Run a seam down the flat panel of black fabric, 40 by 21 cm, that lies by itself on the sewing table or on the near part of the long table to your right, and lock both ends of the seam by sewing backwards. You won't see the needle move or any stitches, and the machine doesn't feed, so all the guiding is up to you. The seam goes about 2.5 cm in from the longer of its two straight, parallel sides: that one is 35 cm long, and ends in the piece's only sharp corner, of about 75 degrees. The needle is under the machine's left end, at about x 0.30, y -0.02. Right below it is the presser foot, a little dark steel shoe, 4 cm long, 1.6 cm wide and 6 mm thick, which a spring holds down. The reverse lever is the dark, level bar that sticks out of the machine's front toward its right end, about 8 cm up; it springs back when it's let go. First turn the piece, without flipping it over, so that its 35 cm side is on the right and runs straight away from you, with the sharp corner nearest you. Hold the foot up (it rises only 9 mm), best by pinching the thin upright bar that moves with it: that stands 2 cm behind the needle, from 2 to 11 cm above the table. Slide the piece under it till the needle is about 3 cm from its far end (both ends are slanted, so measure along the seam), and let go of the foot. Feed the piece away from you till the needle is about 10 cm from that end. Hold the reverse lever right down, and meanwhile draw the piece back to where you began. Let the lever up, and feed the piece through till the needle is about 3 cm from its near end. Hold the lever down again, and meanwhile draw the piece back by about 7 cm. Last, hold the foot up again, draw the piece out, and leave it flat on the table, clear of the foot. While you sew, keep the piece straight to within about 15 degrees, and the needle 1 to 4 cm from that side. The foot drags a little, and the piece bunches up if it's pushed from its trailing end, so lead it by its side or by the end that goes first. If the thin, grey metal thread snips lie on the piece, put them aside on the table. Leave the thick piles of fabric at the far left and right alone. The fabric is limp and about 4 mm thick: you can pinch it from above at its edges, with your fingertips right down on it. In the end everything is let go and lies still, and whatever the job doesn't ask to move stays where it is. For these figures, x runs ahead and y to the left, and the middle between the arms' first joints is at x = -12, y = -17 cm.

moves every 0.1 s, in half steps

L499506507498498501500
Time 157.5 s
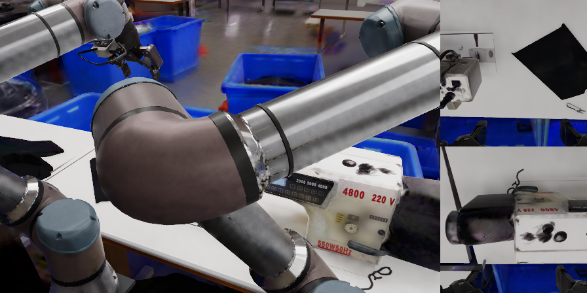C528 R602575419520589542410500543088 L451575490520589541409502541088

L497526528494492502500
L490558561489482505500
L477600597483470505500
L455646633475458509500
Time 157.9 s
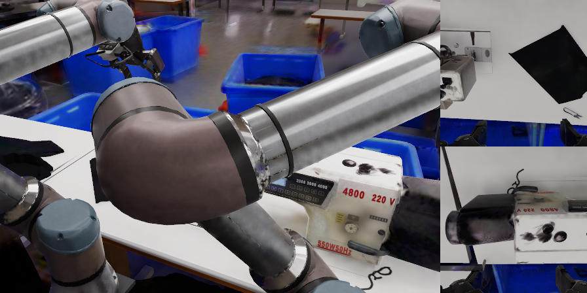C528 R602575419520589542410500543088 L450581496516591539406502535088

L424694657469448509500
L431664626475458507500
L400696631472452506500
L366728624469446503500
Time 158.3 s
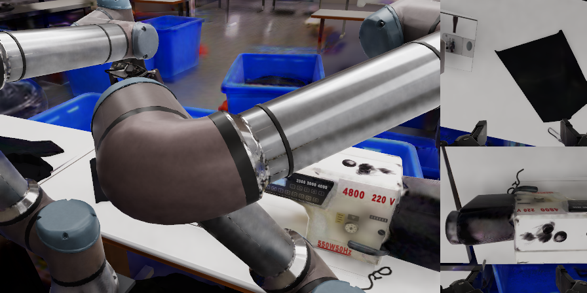C528 R602575419520589542410500543088 L441602513506595530401501516088

L385688596475456502500
L351724589470450502500
L385668557477464501500
L355702548473456499500
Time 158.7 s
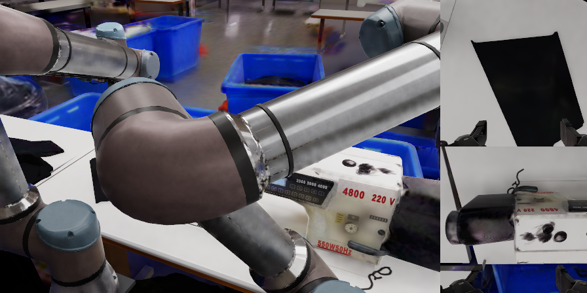C528 R602575419520589542410500543088 L426626524501598520400501497088

L333728531471452498500
L360688519477460497500
L348702503475458498500
L352696486477460497500
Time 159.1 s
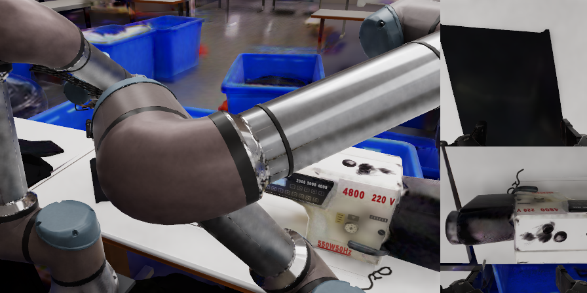C528 R602575419520589542410500543088 L408650527499600509402501479088

L361684476479462496500
L388650473481468497500
L422604477488478497500
L454562485492486497500
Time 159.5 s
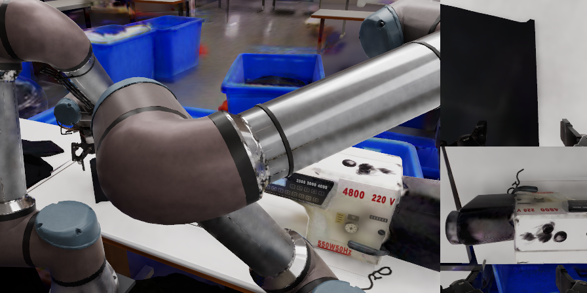C528 R602575419520589542410500543088 L394669525499600501406500466088

L476534491495494498500
L489516496
L495508498
L498504501
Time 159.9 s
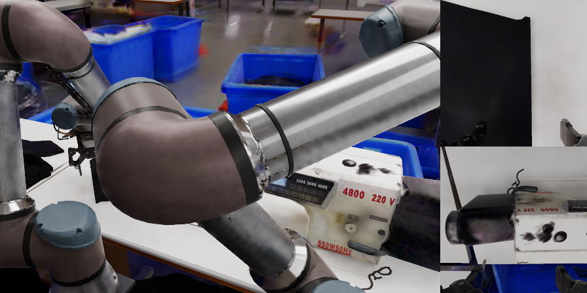C528 R602575419520589542410500543088 L392672524500600500407500464088

hold
hold
hold
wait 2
L500502500503500501460
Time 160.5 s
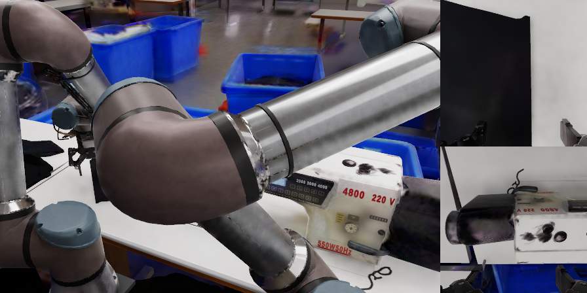C528 R602575419520589542410500543088 L391672524500600499407500464088

L500506500503498501460
L500508500503498501460
L499512498
L499512498500500500460
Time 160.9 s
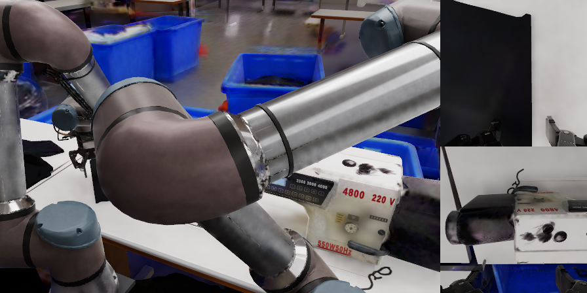C528 R602575419520589542410500543088 L391673524500600500407500464053

L499510498500500500473
L499510498500500500483
L499510498500500500483
L499510498500500500495
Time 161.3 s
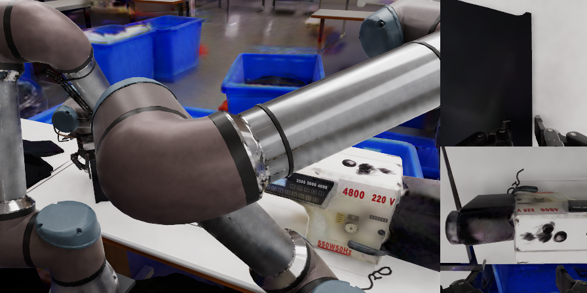C528 R602575419520589542410500543088 L391674524500600501407500464031

L497510499
L497510499
L497510499
L497510499
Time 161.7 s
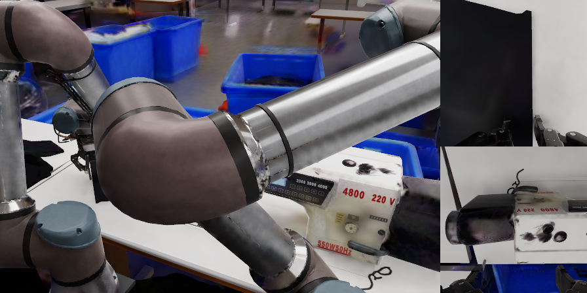C528 R602575419520589542410500543088 L391675524500600501407500464031

L497510499
L499508498
L499506498
R500500500500500500460 L499504498500500500470
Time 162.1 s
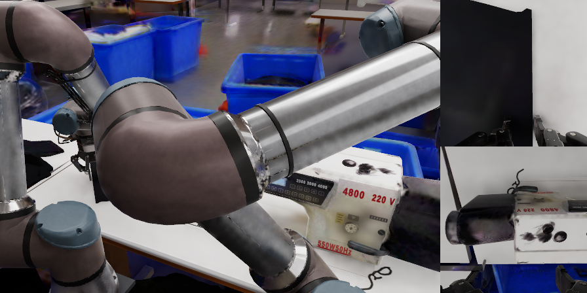C528 R602575419520589542410500543088 L391676524500600501407500464031

R500500500500500500460 L499502498500500500470
R500500500500500500460 L499502498500500500470
hold
R500500500500500500460 L498502496498500501484
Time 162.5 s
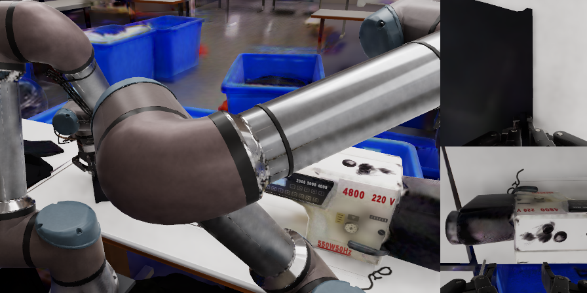C528 R602575419520589542410500543053 L391676524500600501407500464009

R500500500500500500469 L499500498498500501492
R500500500500500500479 L499500498498500501492
R500500500500500500479 L499500498498500501492
R500500500500500500491
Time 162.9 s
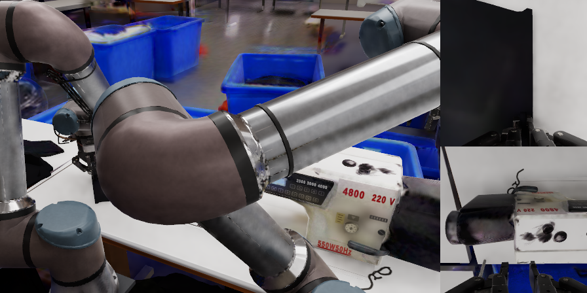C528 R602575419520589542410500543027 L391676524500600500407500464009

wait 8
L501498502
L501496502
L501494502
L501494502
L501494502
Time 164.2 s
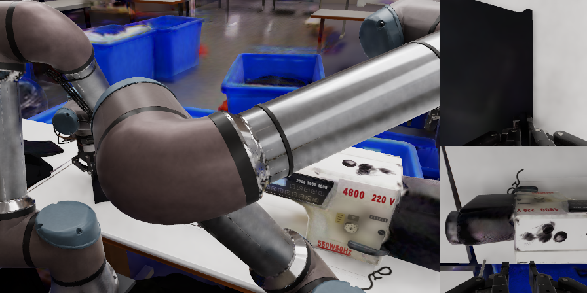C528 R602575419520589542410500543027 L391676524499600500407499464009

L501494502
L501496502
L501496502
hold
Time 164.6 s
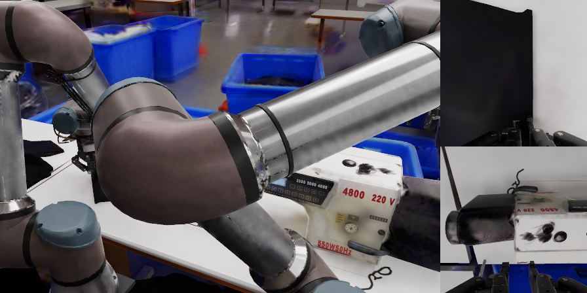C528 R602575419520589542410500543027 L391675524499600500407499464009

hold
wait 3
L509500492501504497492
L537498464499518492492
L573496422498540486492
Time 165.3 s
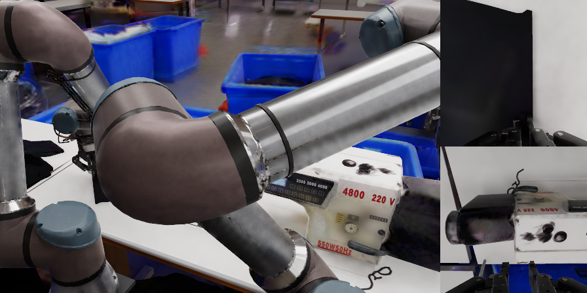C528 R602575419520589542410500543027 L393675523501600500406501466009

L611494373495562478492
L639494328495582469492
L654496291495596463492
L620498330498578470492
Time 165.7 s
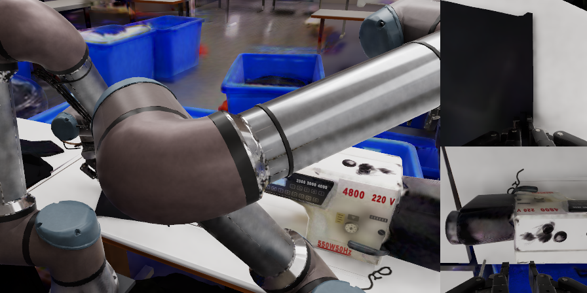C528 R602575419520589542410500543027 L408674505511599497401511496009

L615500319499580468492
L603504320500576470492
L592506325500572470492
L571506353500560476492
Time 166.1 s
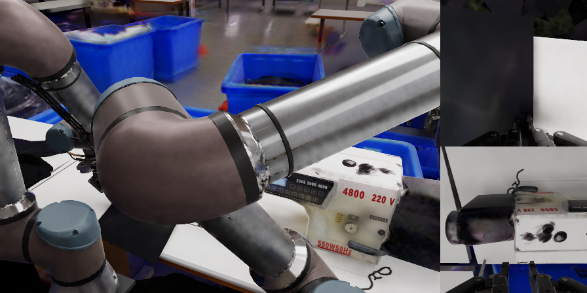C528 R602575419520589542410500543027 L421674484522597491407524527009

L547506397501542482492
L527504436500524489492
L513504466499512494492
L505502482499506498492
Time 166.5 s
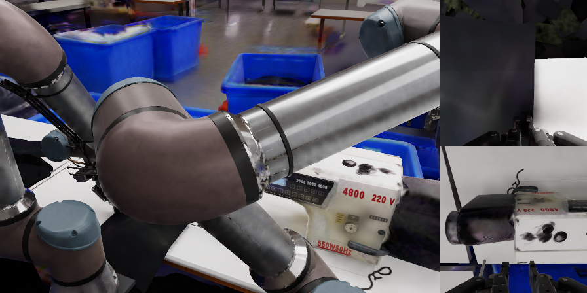C528 R602575419520589542410500543027 L425674475526596488412529539009

L502502490
L500502496
L500502496
hold
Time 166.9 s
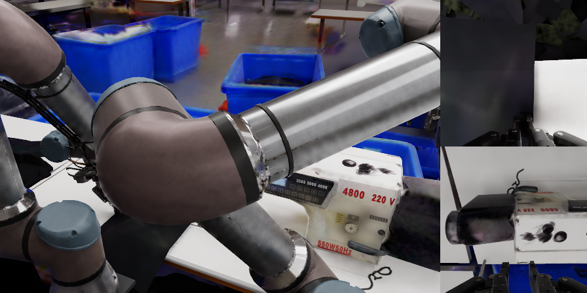C528 R602575419520589542410500543027 L426674474526596488413529540009

hold
hold
R501500502500498500500
R500498509498492501500
R501494522496480500500
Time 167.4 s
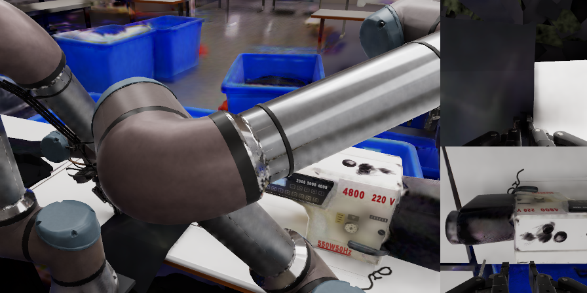C528 R602575420519589542409500542027 L425674474526596488413529540009

R499490538493468499500
R497486554488452498500
R496486571487438499500
R494486587484426498500
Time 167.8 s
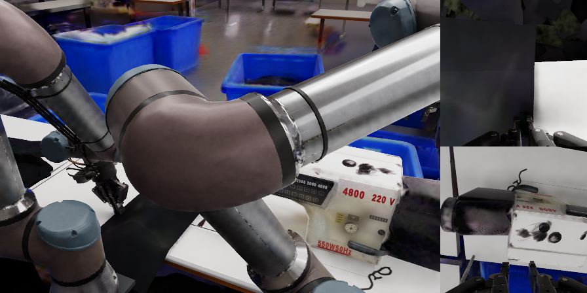C528 R602573425512590541403501526027 L425674474526596488413529540009

R492490606484414498500
R486496624484402498500
R478504640484392498500
R468514656485382500500
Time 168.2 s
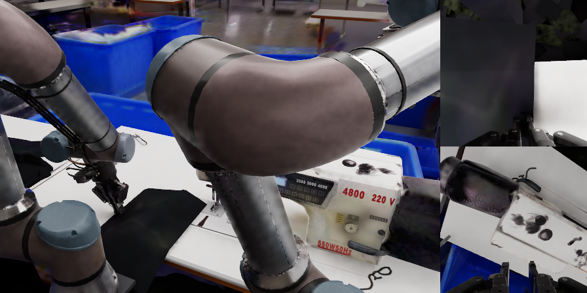C528 R600573439497593537401503487027 L425674474526596488413529540009

R454526670487376499500
R440540683487370501500
R423556693490366502500
R405572698492362506500
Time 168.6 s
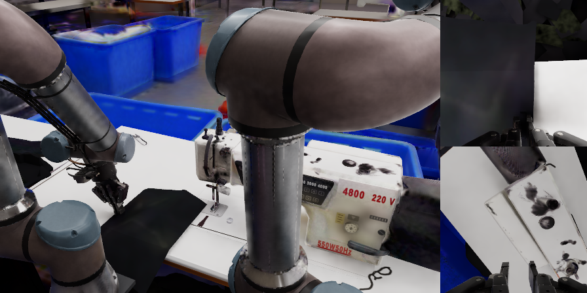C528 R594577460480595526422500438027 L425674474526596488413529540009

R386588698492360508500
R367602695496360511500
R391584646497394508500
R377594639498396512500
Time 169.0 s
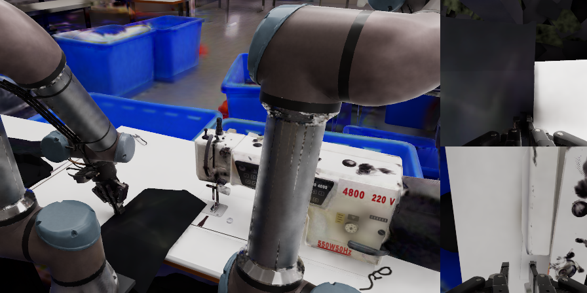C528 R581587483467594508466497406027 L425674474526596488413529540009

R365602631498398512500
R346616632498392516500
R328628627499390518500
R321634615498392520500
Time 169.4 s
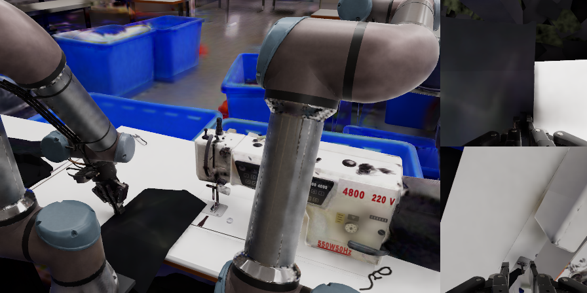C528 R563600498462592492509495401027 L425674474526596488413529540009

R321636600498398520500
R328630581500406520500
R343620564499418518500
R362604549498430516500
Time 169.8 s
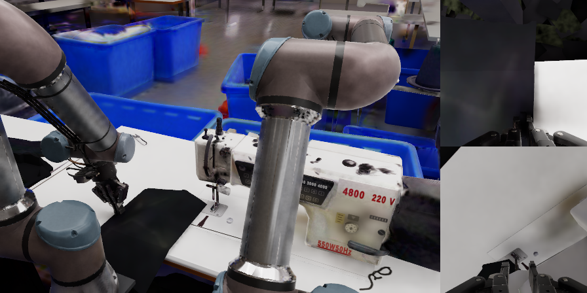C528 R543615509461589476547497412027 L425674474526596488413529540009

R389584535499444513500
R418562523498460510500
R447540514499474507500
R468524507500486504500
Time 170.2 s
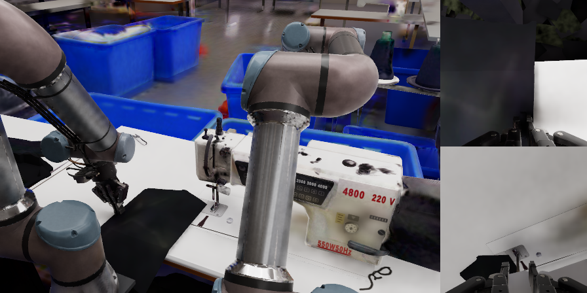C528 R532623512462587468563499422027 L425674474526596488413529540009

R484512503501494502500
R492506501
R496504502
R497504499
